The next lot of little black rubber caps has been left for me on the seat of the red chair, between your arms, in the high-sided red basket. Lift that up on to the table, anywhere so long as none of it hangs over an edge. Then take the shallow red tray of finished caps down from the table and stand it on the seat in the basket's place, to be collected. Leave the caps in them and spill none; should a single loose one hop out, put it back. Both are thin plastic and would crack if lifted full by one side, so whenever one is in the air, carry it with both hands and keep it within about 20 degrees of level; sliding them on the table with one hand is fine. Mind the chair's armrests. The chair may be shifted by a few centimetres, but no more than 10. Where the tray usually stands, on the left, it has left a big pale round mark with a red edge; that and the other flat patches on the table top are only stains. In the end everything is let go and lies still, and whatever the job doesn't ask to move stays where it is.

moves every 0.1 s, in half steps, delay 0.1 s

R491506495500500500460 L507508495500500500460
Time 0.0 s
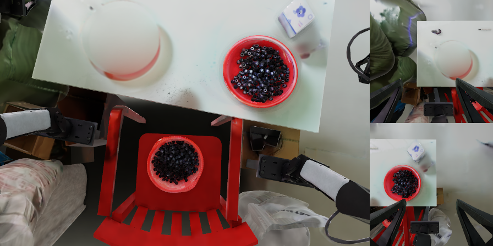C584 R617635295508589544599499483098 L405635333510588546599497485099

R483514492500500500460 L512514488500500500460
R466524481498500500470 L524526475500500500469
R451524473502500500487 L537526465504498499487
R445528464498502502494 L545534456502496498494
R445530464496504501500 L545540454499492496500
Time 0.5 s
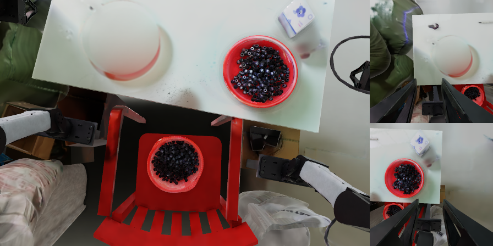C584 R610641292504592540599501488047 L410641329511590543598497482047

R448532466493506503500 L540542457497490495500
R448536464492508503500 L538542457495488495500
R448538464492508503500 L541544455495488495500
R447540462490508503500 L543544456493488495500
R467526473494510501500 L526528471497486495500
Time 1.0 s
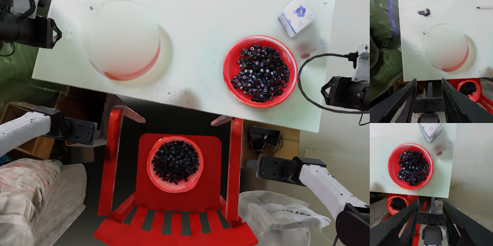C584 R597650285500595532600503492047 L420652319512592537598495481047

R469526473493510503500 L526528471497486495500
R462532468492508503500 L533536466497488495500
R448540464489506505500 L541544455493488495500
R465526475493508503500 L527530469497488495500
R467526475495510503500 L526530471497486493500
